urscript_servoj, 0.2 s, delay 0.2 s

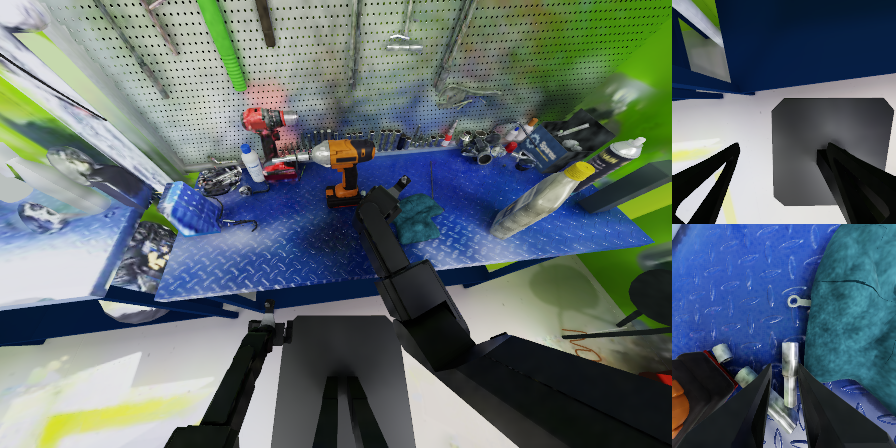R joints -16 -8 24 -85 1 -69 68, 562 -115 16, 46 -19 -87, -68 -71 -20, 30. L joints -25 -6 0 73 6 -2 -30, 242 245 -257, 30 -1 -95, -1 -100 0, 99. Torso joints 14. Base. Camera 217 23 520, 50 0 -86, 0 -100 -1
servoj([-0.2860, -0.1367, 0.4198, -1.4815, 0.0242, -1.2105, 1.1882]) # right
rq_move(180) # right
servoj([-0.4438, -0.1122, -0.0085, 1.2694, 0.1070, -0.0345, -0.5227]) # left
rq_move(3) # left
set_torso([0.014])
set_base([0.000, 0.000, 0.0000])

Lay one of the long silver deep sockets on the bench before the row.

servoj([-0.2893, -0.1347, 0.4184, -1.4763, 0.0277, -1.2091, 1.1849]) # right
